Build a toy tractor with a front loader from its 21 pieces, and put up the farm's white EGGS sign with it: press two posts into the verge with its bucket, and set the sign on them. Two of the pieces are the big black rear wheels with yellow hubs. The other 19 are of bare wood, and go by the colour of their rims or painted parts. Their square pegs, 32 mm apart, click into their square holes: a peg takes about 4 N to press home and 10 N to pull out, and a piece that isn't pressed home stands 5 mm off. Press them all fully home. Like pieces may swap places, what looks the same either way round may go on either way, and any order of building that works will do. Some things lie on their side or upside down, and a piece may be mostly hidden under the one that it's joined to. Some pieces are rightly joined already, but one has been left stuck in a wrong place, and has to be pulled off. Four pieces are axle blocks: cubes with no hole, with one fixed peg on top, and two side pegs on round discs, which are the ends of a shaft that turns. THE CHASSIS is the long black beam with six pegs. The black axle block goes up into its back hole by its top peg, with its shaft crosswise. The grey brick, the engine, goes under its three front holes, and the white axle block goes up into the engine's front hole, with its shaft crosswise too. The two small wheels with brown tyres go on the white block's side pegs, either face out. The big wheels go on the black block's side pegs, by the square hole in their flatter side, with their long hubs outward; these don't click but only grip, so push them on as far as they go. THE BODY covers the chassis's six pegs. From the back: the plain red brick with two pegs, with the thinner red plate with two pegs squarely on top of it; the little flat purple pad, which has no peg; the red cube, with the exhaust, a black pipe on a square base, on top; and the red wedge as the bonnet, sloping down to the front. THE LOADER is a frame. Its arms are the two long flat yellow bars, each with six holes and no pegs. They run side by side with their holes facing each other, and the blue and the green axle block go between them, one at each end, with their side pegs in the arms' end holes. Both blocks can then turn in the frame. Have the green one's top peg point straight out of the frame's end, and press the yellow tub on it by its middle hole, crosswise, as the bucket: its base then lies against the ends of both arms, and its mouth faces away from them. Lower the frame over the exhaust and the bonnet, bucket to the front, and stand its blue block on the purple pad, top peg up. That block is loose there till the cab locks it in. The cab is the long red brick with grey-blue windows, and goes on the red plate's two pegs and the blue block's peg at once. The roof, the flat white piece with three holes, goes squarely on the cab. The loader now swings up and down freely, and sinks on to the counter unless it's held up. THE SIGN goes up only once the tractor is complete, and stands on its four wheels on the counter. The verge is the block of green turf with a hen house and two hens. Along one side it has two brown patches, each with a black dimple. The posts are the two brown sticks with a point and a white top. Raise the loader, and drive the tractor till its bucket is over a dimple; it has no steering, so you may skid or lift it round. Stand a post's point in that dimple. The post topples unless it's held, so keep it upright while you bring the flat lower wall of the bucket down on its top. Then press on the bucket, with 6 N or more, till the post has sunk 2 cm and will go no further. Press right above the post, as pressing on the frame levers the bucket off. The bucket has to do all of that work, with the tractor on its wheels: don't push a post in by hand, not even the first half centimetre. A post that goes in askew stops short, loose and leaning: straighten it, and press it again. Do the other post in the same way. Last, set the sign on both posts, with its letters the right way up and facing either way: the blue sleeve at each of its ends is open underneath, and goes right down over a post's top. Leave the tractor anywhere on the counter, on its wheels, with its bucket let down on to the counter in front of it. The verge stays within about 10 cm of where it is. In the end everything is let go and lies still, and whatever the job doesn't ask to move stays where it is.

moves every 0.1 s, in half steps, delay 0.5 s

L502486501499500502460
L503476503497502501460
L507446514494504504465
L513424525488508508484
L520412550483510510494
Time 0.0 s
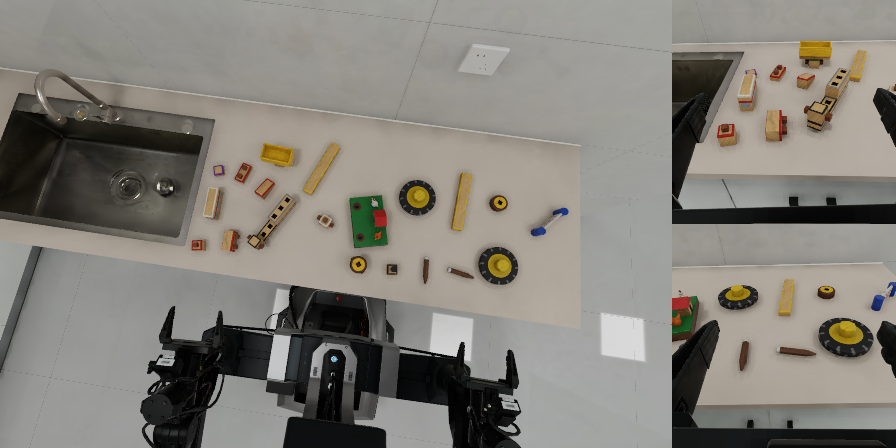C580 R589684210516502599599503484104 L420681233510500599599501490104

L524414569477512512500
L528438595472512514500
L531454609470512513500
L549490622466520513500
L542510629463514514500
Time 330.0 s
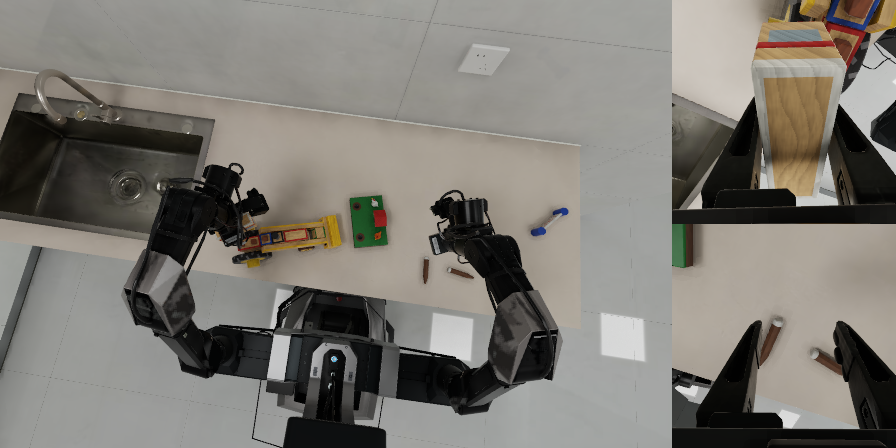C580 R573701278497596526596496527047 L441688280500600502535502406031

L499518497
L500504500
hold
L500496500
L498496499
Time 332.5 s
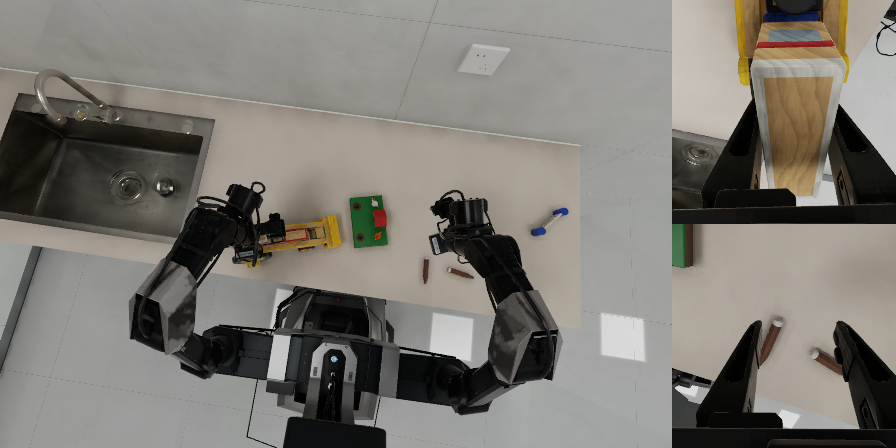C580 R573701278497596526596496527047 L446697277500600503517503402031

L498510499
L498510499
L501510498
L501510498
L500510500
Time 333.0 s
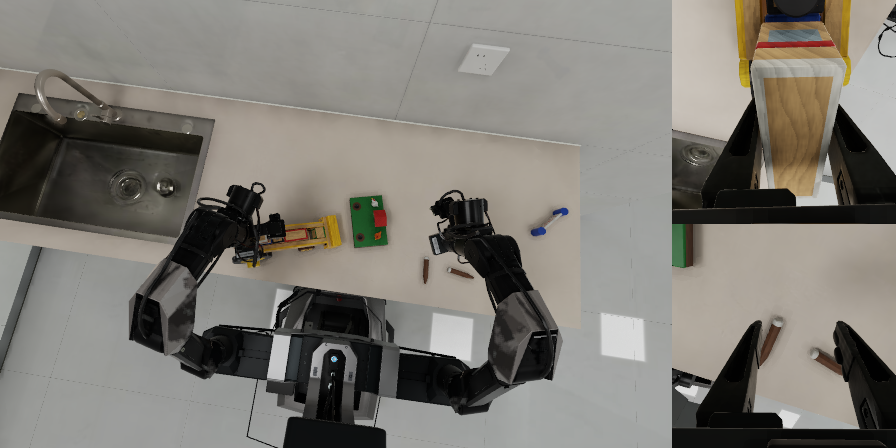C580 R573701278497596526596496527047 L446698277500600504517504402031

L500510500
L501510498
L501510498
L498508499
L498508499
L500508500
L501508498
L500508496
L500506496
L499506493
L499506493
L500506491
L498506488
L497506488
L498506488
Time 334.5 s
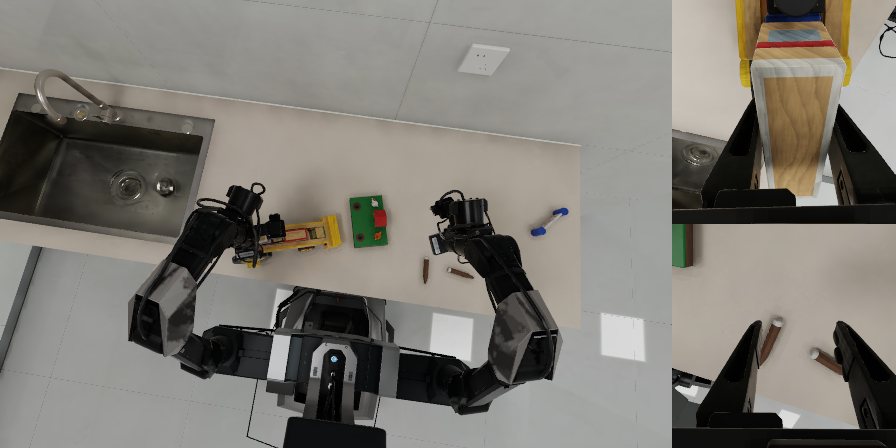C580 R573701278497596526596496527047 L446698277500600505517505402031

L498508488
L498508488493500501490
L500508491493500501490
L498508495493500501490
L499508497
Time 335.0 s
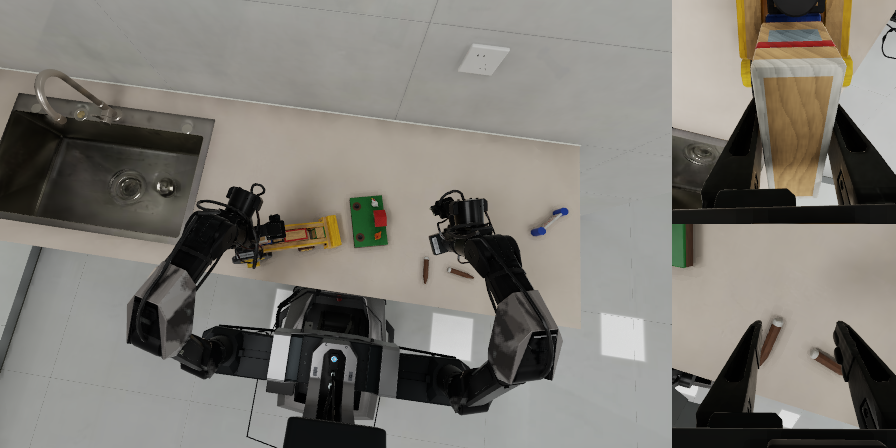C580 R573701278497596526596496527047 L446698277500600506517506402031

L500508500
L501508498
L501508498
L500508496
L502508496
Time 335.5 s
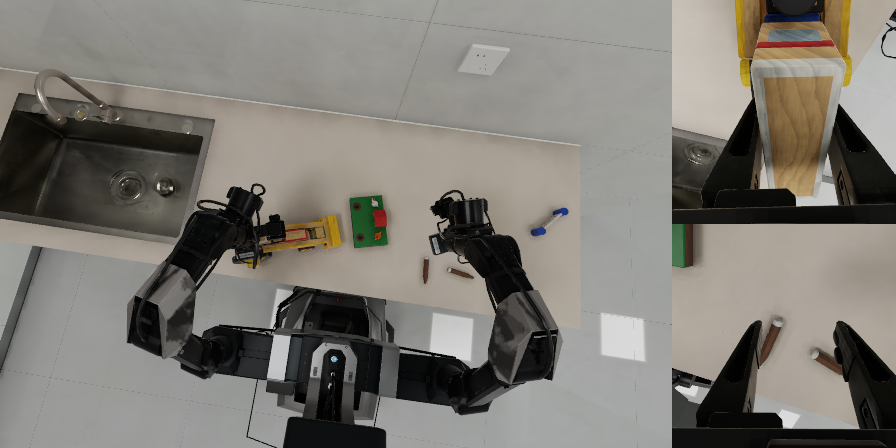C580 R573701278497596526596496527047 L446698277500600506517506402031

L502508496
L500508496
L500508496
L500508496
L502508496
L502508496
L500508496
L500508496
L500508496
L501504498492496499490
L501500498488490497490
L500498500491492496490
L500496500
L500496500
hold
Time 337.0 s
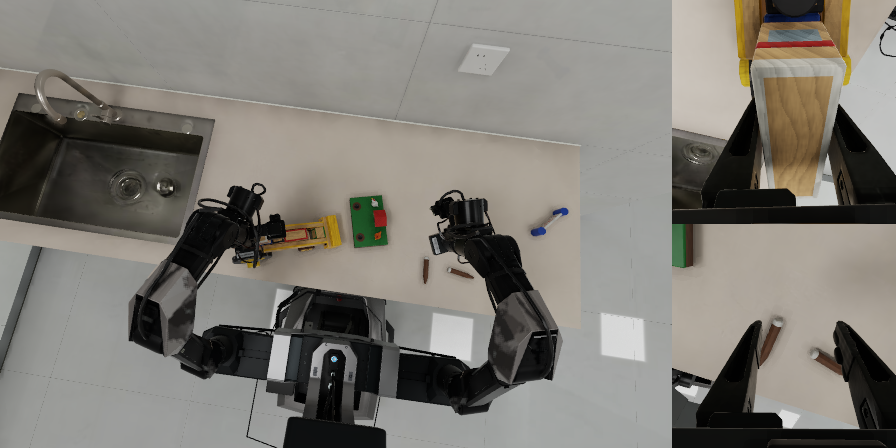C580 R573701278497596526596496527047 L446698277500600504518504402031

hold
hold
hold
hold
hold
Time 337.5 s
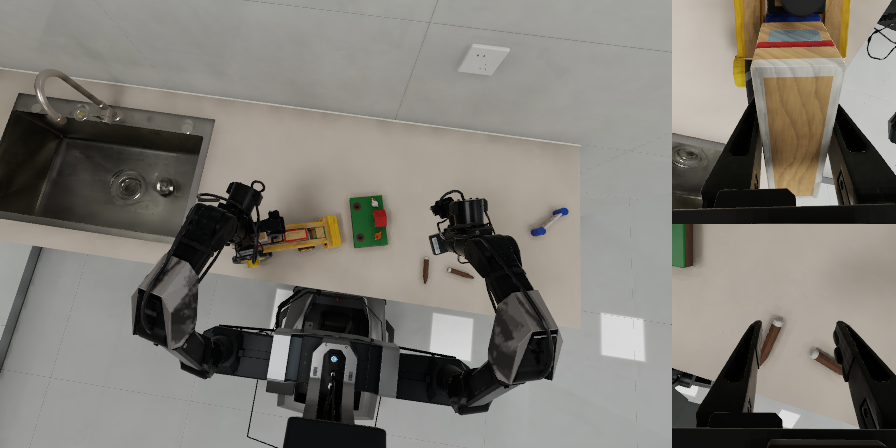C580 R573701278497596526596496527047 L446698277501600500521500402031

L500502500
L500506500
L500508500
L499510502
L501508503
L501508503
L499508502
L499508502
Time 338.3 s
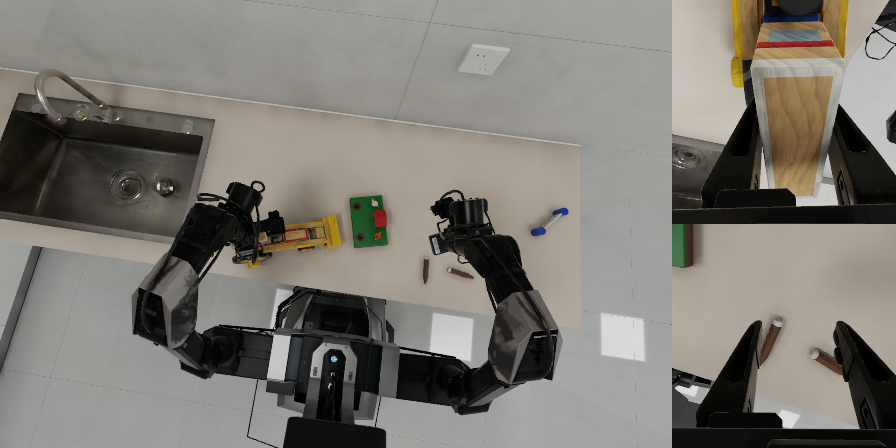C580 R573701278497596526596496527047 L446698276501600499521499402031

L501508503
L501508503
L499508502
L500506500
L500498500
hold
L500510500500500500490
L499520497497502501490
L499522497
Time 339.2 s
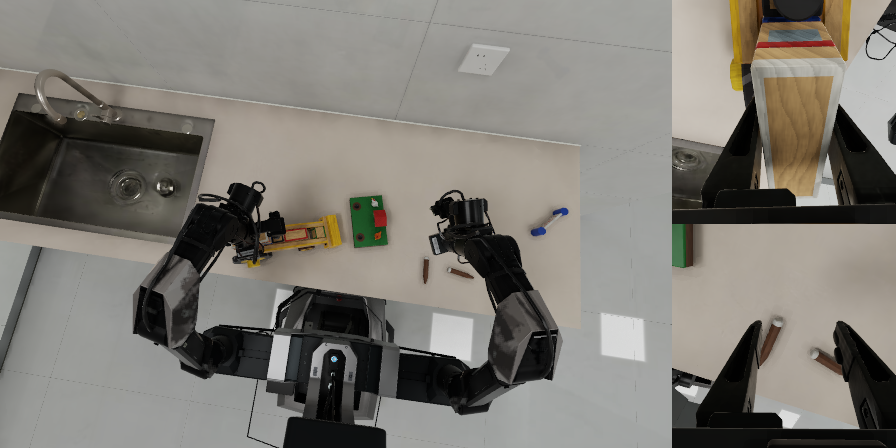C580 R573701278497596526596496527047 L446699276501600499521499402031

L499524497492500503490
L498524495492500503490
L498526495492500503490
L498528495491500505490
L496526494489500504490
L496524494489500504490
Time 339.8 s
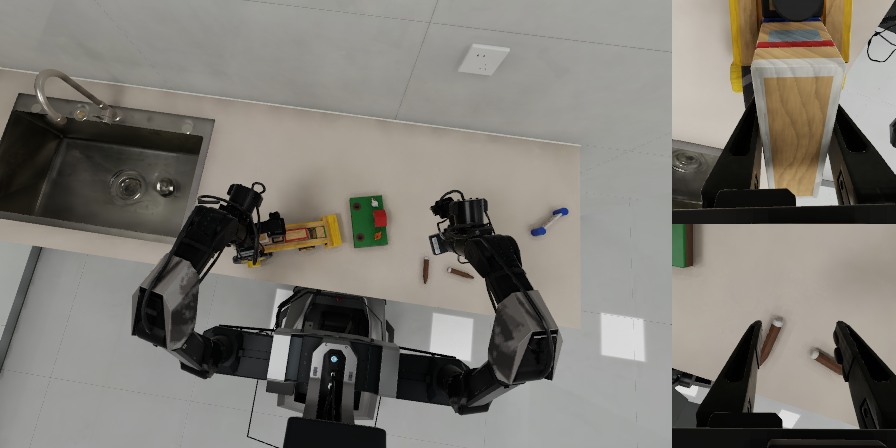C580 R573701278497596526596496527047 L446700276502600500521499402031

L496524494491500505490
L498516495495500502490
L499508497497500501490
L499504497499502502490
L498500499500502500490
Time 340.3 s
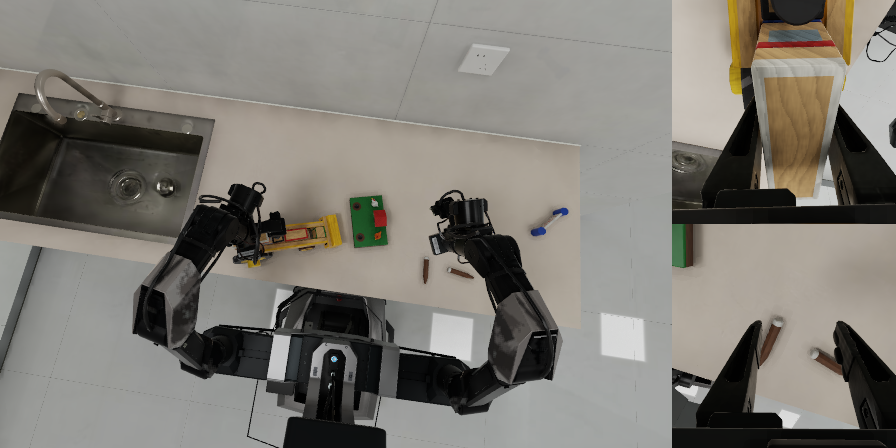C580 R573701278497596526596496527047 L446701276502600499521499402031

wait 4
L500500500500500500517
L500500500500500500517
L500500500500500500515
L501496498
L501494498
L503496499
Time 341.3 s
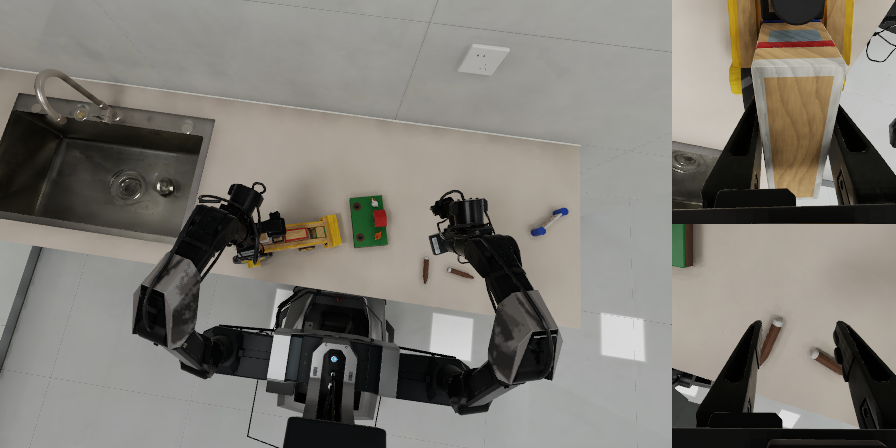C580 R573701278497596526596496527047 L446701276502600499521499402032

L503496499
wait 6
R500508496496504500491 L500488500
R500516489488506502491 L500476500
R500536476472516503495 L500444504
R499548467459524504500 L500422504
R498562460446532503500 L501420507
R499572456437538499500 L502432505
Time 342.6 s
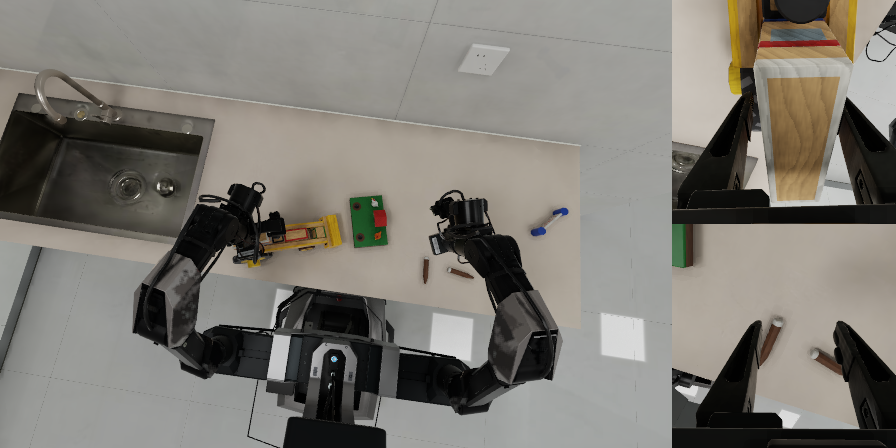C580 R573701278497597526596496526044 L445701276502600498521498402047

R501570463445532496500 L502458505
R499566473454526495500 L504476506
R498548484470516498500 L503492503
R501534494484510497500 L502500505
R501516498494506499500
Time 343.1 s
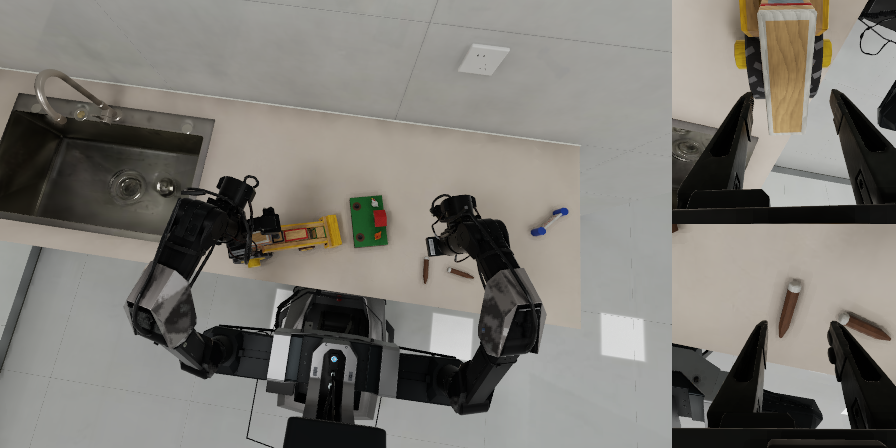C580 R573712268497599489600503502039 L445684275502600499521498402047

L502504501
R500498504
R500496504
R499496502
hold
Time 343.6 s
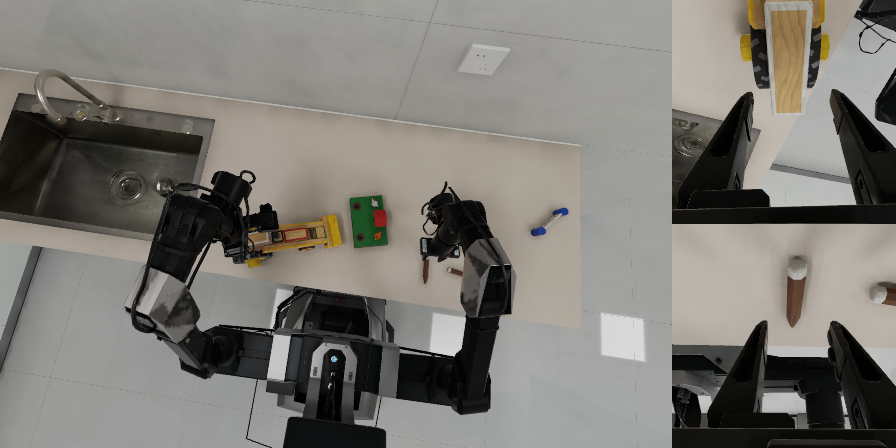C580 R573724263497594465599499488039 L445681276502600500521499402047

hold
hold
hold
R499516497
R500534496
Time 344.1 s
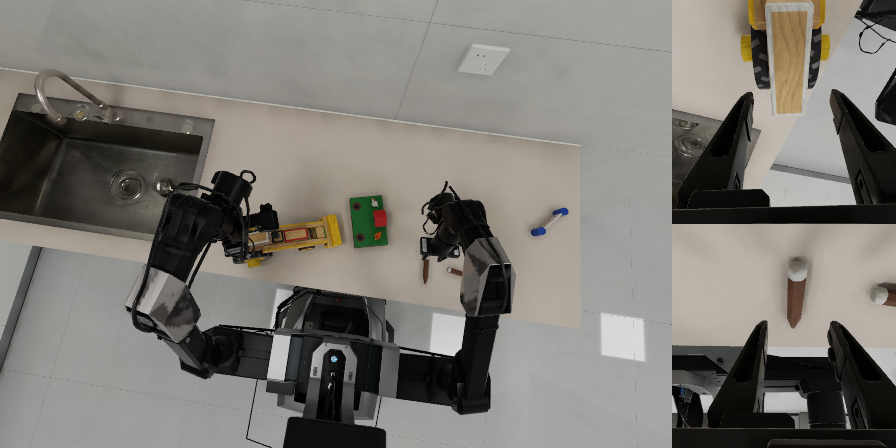C580 R573723264496594466599500488039 L446681276502600499521499402047

R498552488
R497560486
R497550486
R498536488
R500520491
R499510493
R499504497
R499504497
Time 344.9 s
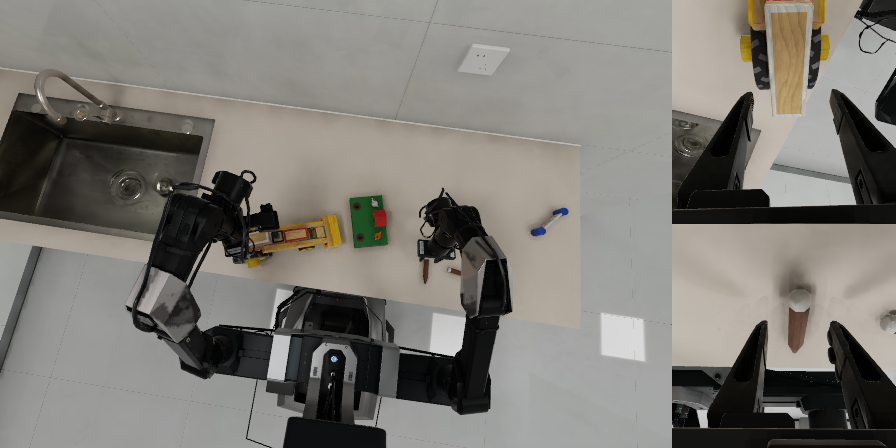C580 R573733263496595468599500488039 L446681276502600499521499402047

R499504497
hold
hold
R501502498500500500461
R500502500500500500461
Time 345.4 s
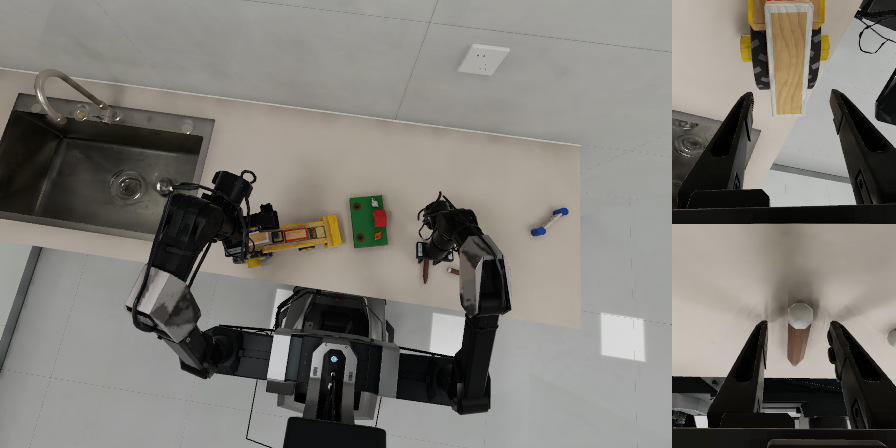C580 R573735262496594467599500488039 L446681276502600499521499402047

R500500500500500500476
R500500500500500500488
R500500500501500498488
R500500500500500500488
hold
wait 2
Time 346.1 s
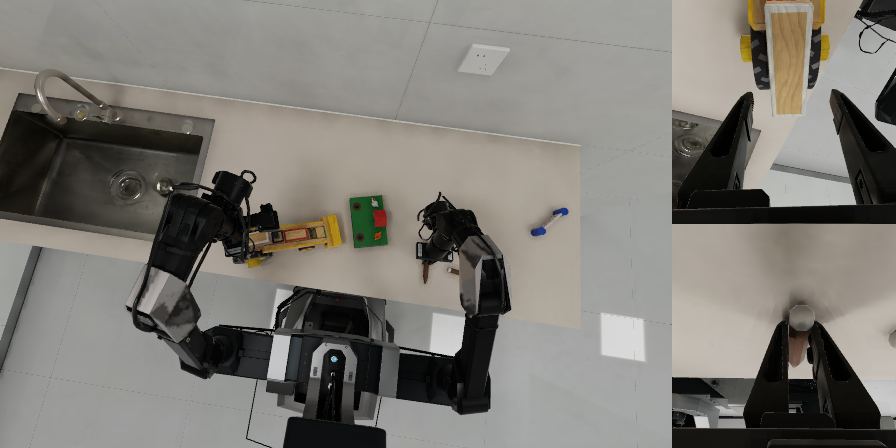C580 R573735262496594467599500488013 L446681276502600499521499402047

hold
L510506502500500500540
L522514505501500498540
L550532511502500495540
L572544514506500492524
L602556516506502487512
L616562518505502485500
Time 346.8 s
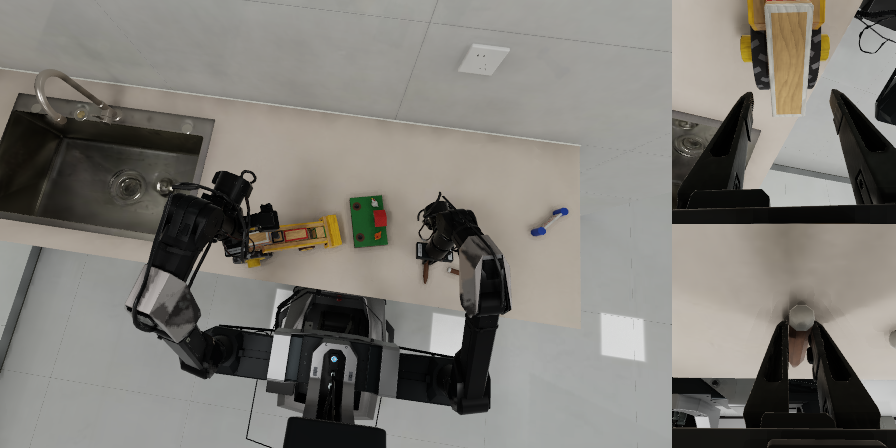C580 R573735262496594467599500487013 L446681276502600500521499402061

L620568520503504484500
L620572520503504484500
L614576519503502484500
L612580518501504483500
L586576513500504485500
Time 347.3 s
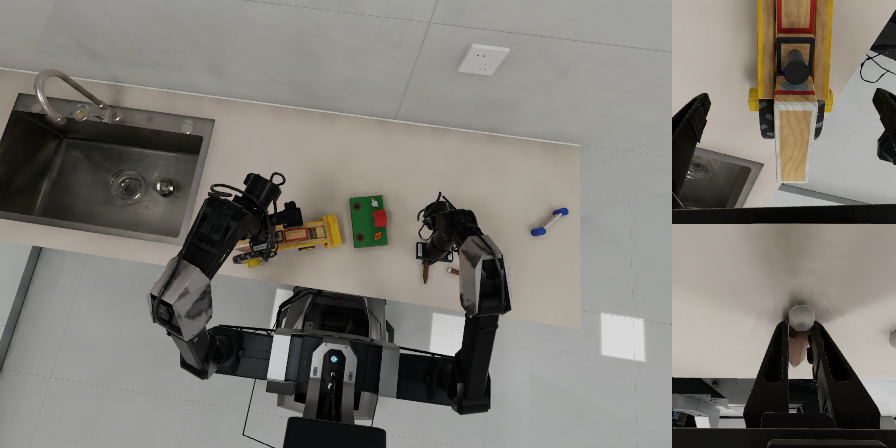C580 R573735262496594467599500488013 L465692281511599505523502403103

L565574511499502487500
L537554505500500491500
L518536504
L504518500
L503506499
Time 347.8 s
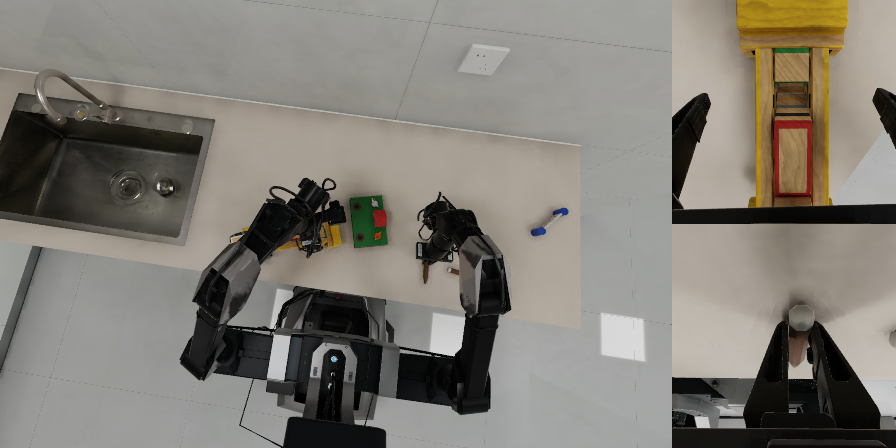C580 R573735262496594467599500488013 L492710286526596507520501402103

hold
hold
hold
L505516498
L507536499497502501500
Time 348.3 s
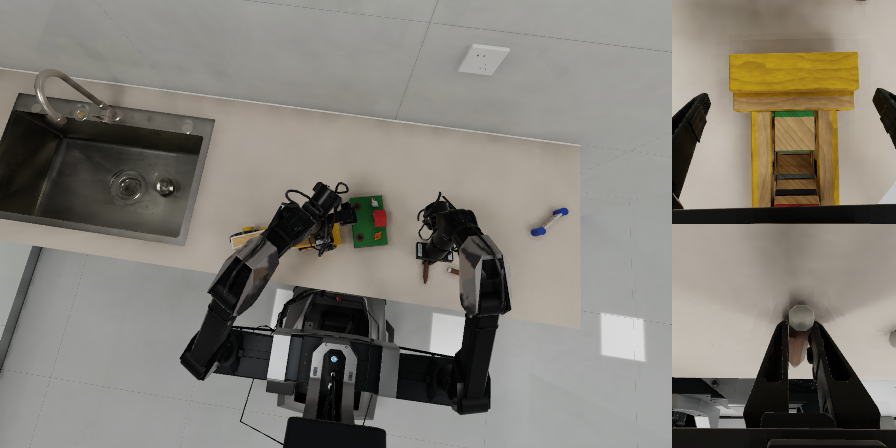C580 R573735262496594467599500488013 L497718287529595507520501402103

L508556497
L510566498
L508552497
L503538497
L502516501
L500506500
hold
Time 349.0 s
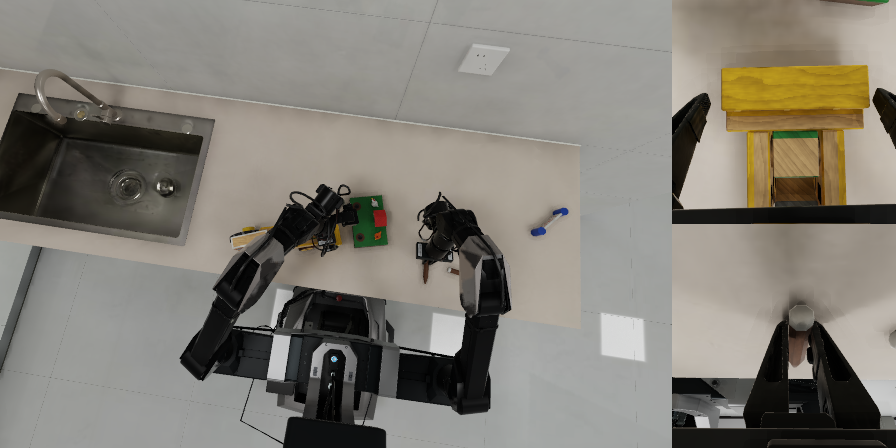C580 R573735262496594467599500488013 L499726288530595506520500402103

hold
hold
L500498500500500500460
L500498500500500500460
L500500500500500500460
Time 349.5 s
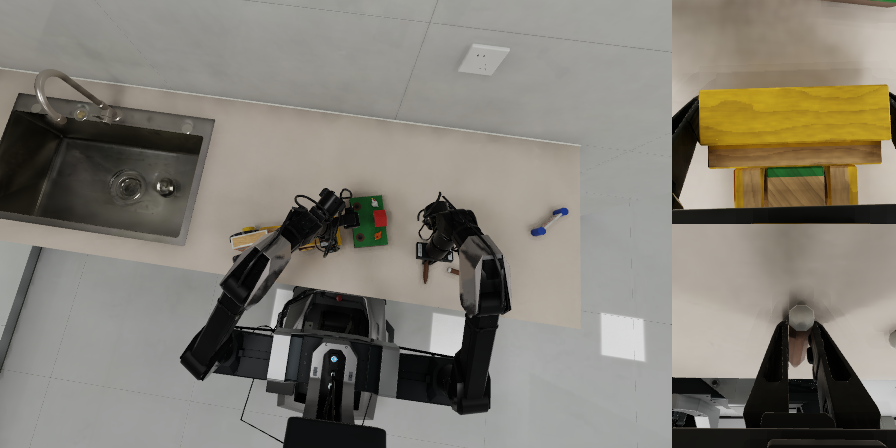C580 R573735262496594467599500488013 L500731287529595506520500402103

L500500500500500500460
L500498500500500500460
hold
hold
hold
hold
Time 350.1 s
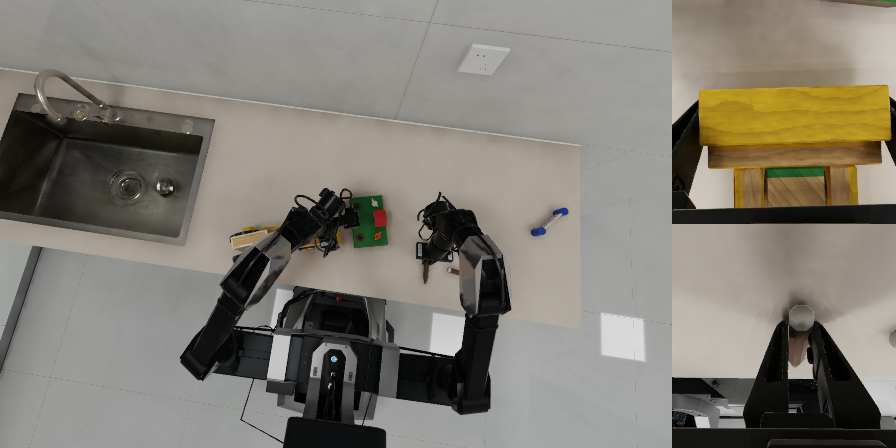C580 R573735262496594467599500488013 L500731287529595505520500402095

L505488502501500494490
L510478502503500488490
L516458503506500476490
L520442504506500470490
L517434505505498467490
L513436506505498467490
L507436505507498468490
L503436503507498468490
L499434502507498468490
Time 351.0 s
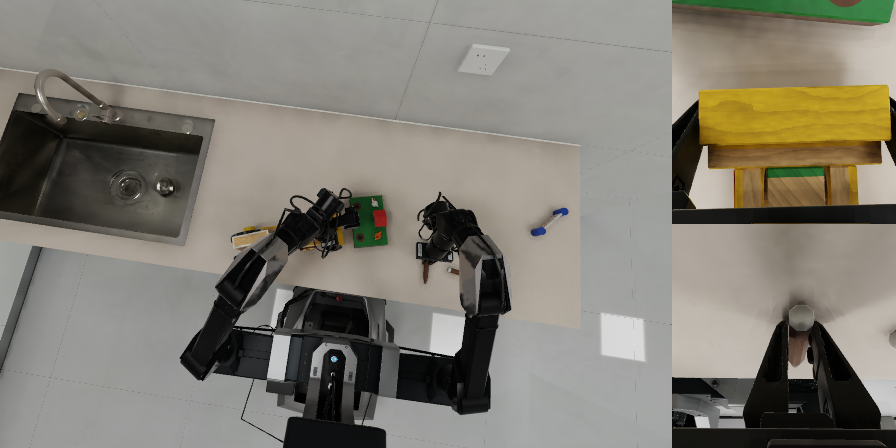C580 R573735262496594467599500488013 L504725287542591507518499402095

L497434503505498467490
L493436501505498467490
L491438500506498470490
L493456491504502480490
L495472482503506488490
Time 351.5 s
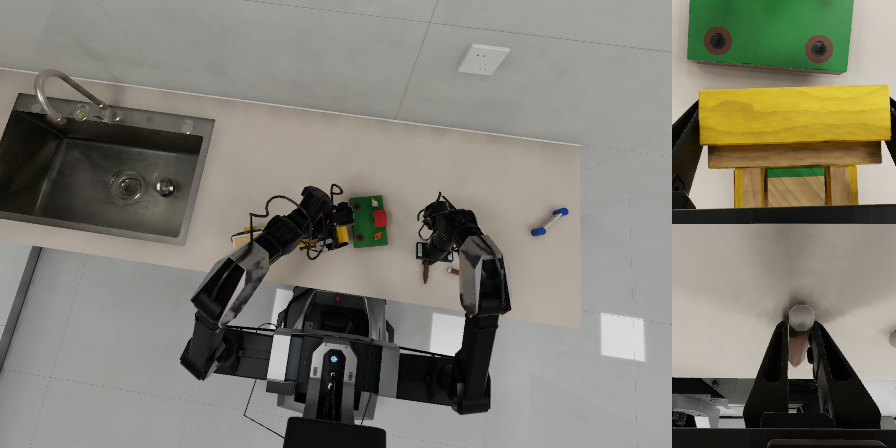C580 R573735262496594467599500488013 L507710288565575512518500402095

L499486473501512494490
L502492466501514498490
L504496471500512500490
L507494475501510498490
L527494488501506498490
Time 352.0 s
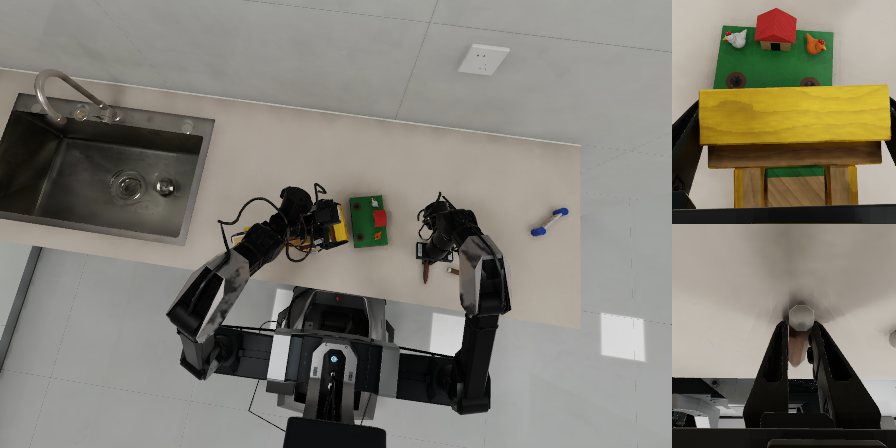C580 R573735262496594467599500488013 L506699287579559514517500401095

L545496498
L560496502
L564500504
L553500503
L540500502
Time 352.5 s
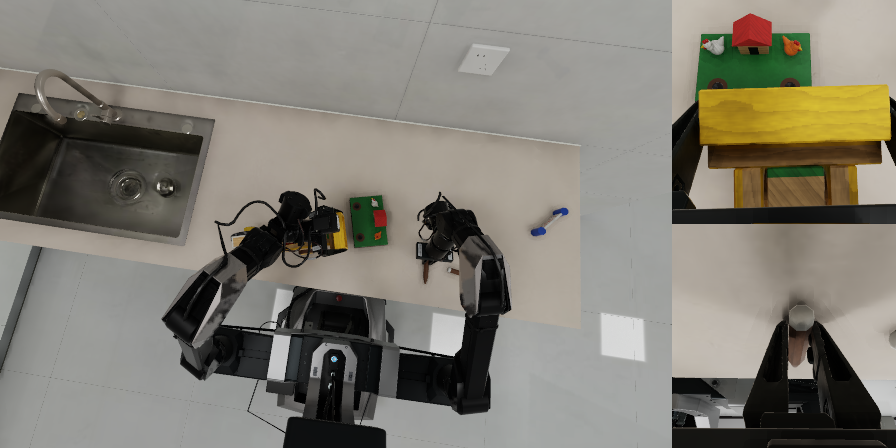C580 R573735262496594467599500488013 L507698281580559507509500400095

L522500501
L508498501
hold
hold
hold
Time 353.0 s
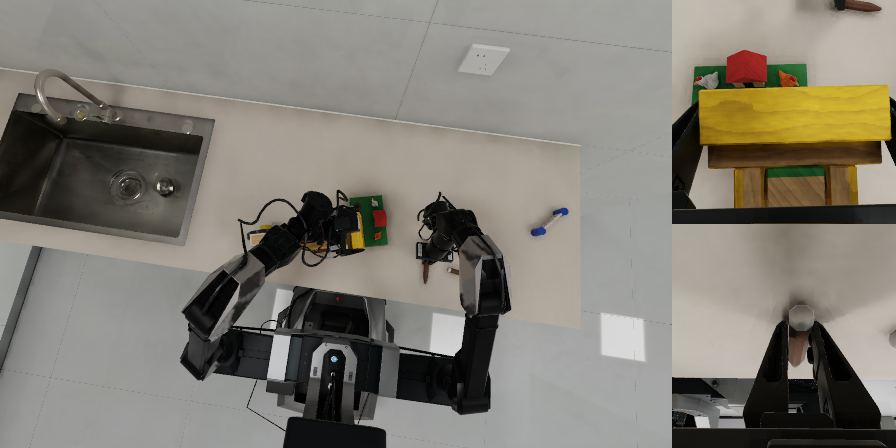C580 R573735262496594467599500488013 L520698282581559506508500400095

R500486500
R500472500
R490452498503496503490
R483438499505492509490
R457434499514478528490
R437438499521468546490
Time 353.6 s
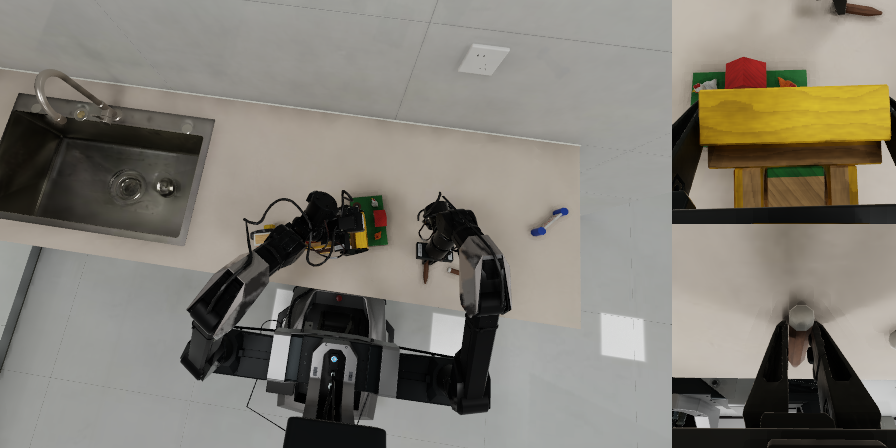C580 R573735262496594466599500488013 L521698282581559506508500400095

R431444498530458557490
R434450502537452560490
R439456506542452560490
R443462510545452557490
R449470513548452554490
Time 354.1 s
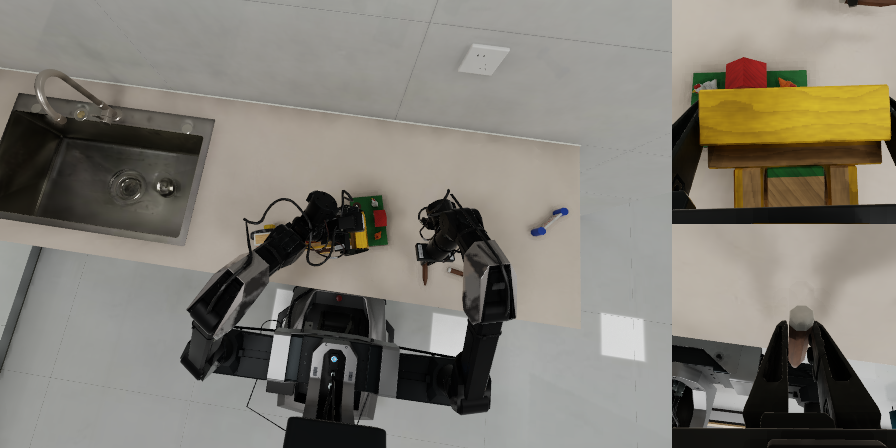C580 R565723261482594470598520502013 L521698282581558506508500400095

R452476514551454553490
R453480517554458552490
R456484520557460549490
R457486523560460548490
R458490525561462546490
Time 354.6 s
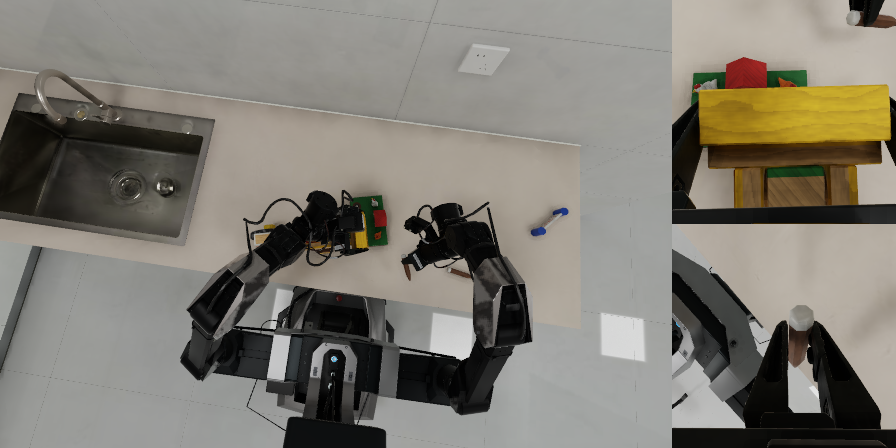C580 R549714263443581487563553557013 L521698282581558506508500400095

R458498532561468544490
R456504535561470544490
R461514549536480527490
R466526564511492509490
R483522554
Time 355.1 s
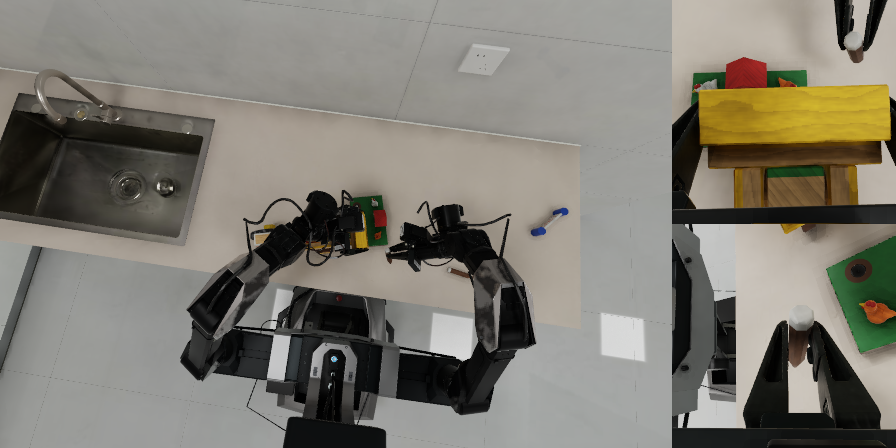C580 R537707269415552496512526596013 L521698282581558506508499400095

R499518532
R505510513
R503502508
hold
hold
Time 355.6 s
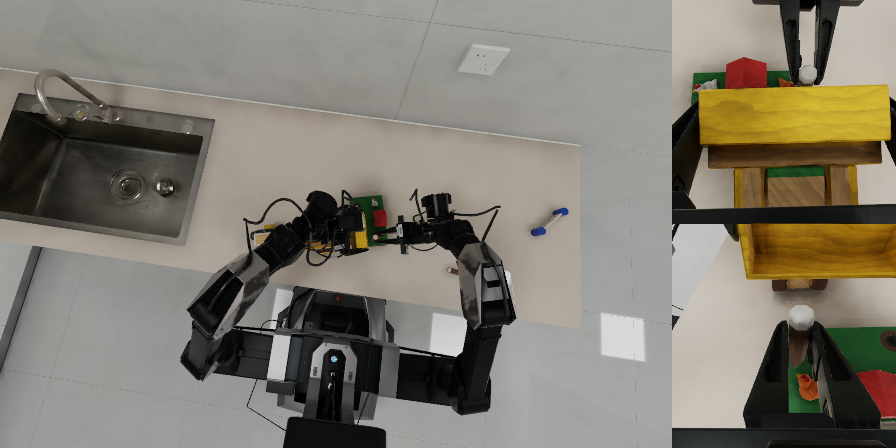C580 R529710281406535496495498600013 L521698282581558506508499400095

hold
hold
hold
hold
hold
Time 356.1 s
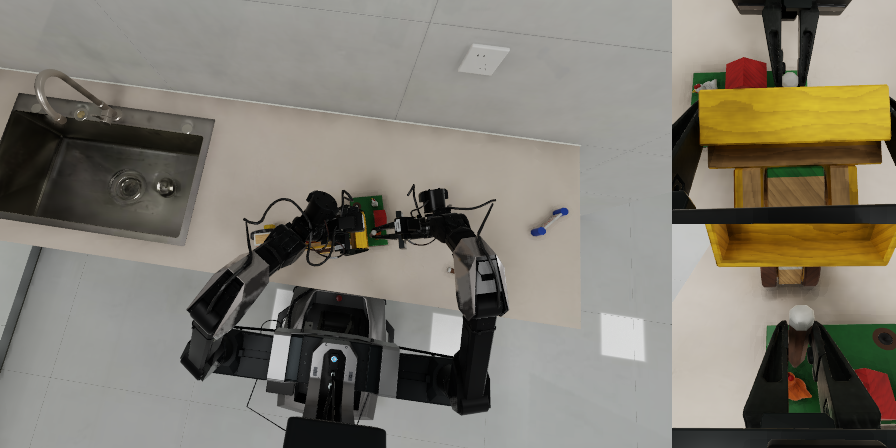C580 R529712283406534495495499600013 L521698282581558506508499400095

R485500500
R470500498
R463504495
R461508490499498502490
R472508494
R481510494
R489506495
R494504493
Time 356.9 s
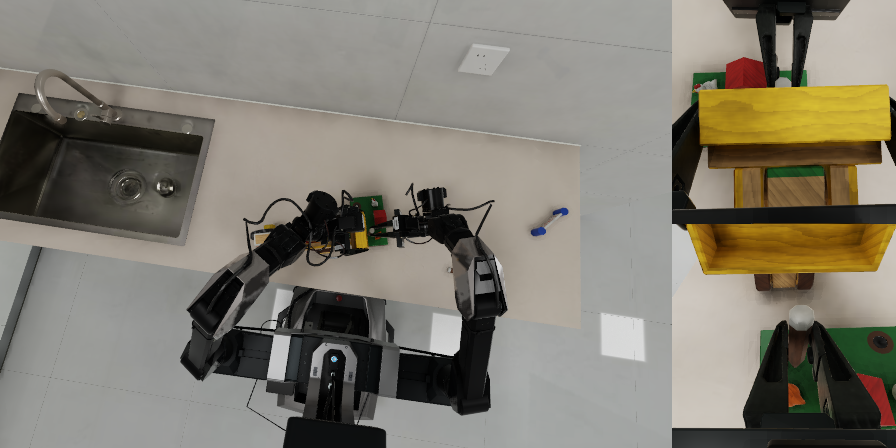C580 R526712284406534496496499600013 L521698282581558506508499400095

R498504495
R497504497
R497502497
R497502497
R497502497
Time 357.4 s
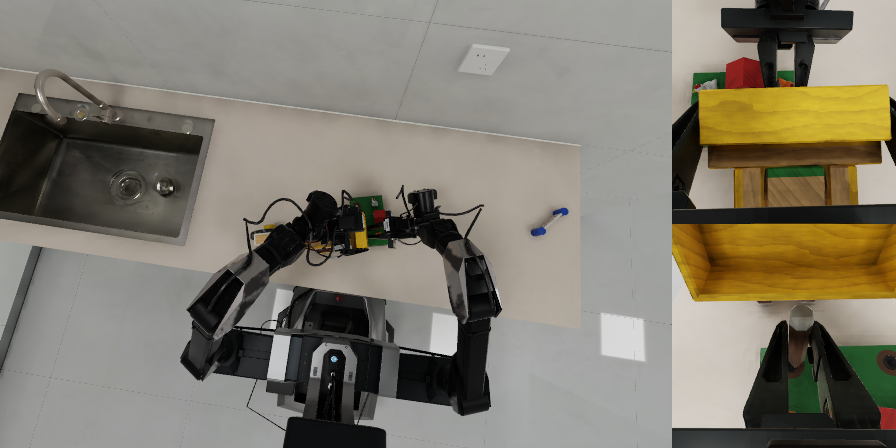C580 R522713283406533496495499600013 L521698282581558506508499400095

hold
hold
hold
hold
hold
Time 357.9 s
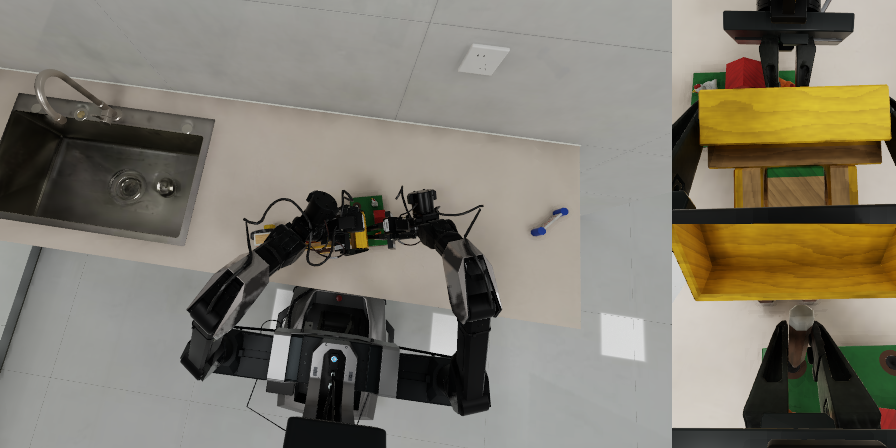C580 R521713283406533496495499600013 L521698282581558506508499400095

R496498498
R498502499
R499504497
R501508498
R500510500
R500506500
R500504500
hold
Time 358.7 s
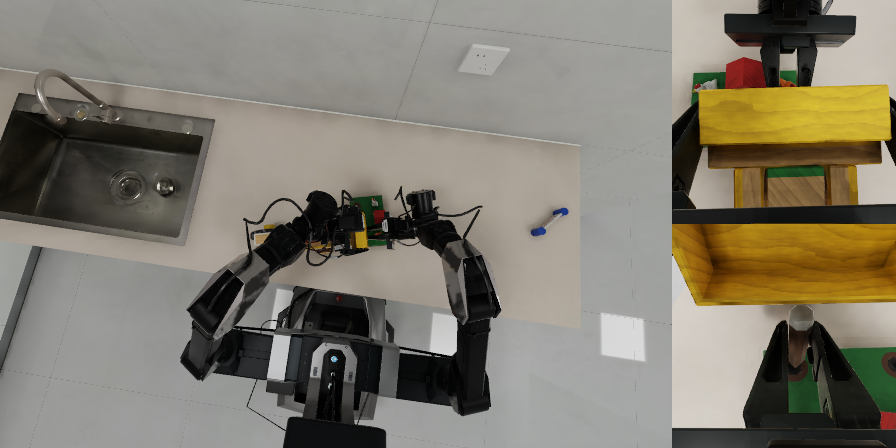C580 R521714282406533496495499600013 L521698282581558506508499400095

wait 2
L503510499499500506490
L503518499500500511490
L505524498499502513490
L505528498498502514490
L505524498499502513490
L503520497500502511490
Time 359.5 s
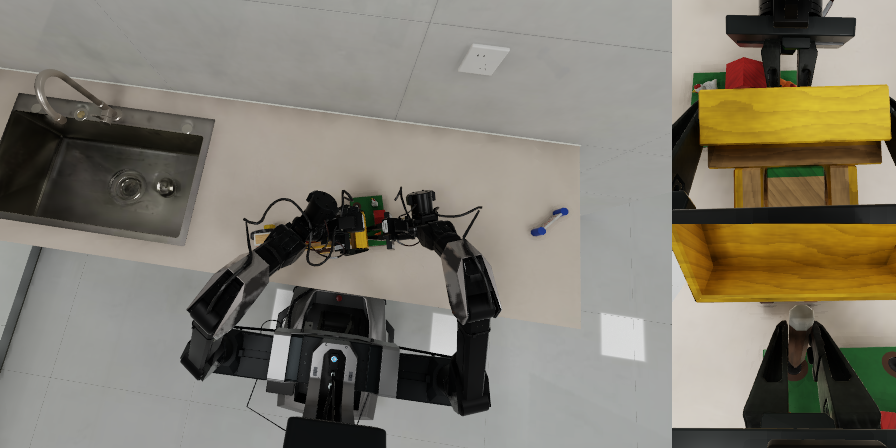C580 R521714282406533496495499600013 L521698282580559507509500400095

L502516496501502507490
L502514496499502506490
L501510498
L501506498
L501506498
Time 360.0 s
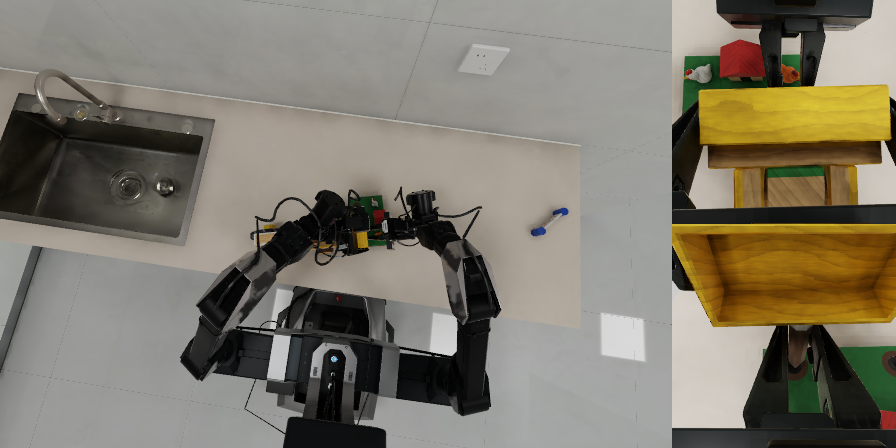C580 R521714283406534496495499600013 L521703283574567506509499400095

L501506498
L499506497
L499506497
L501506498
hold
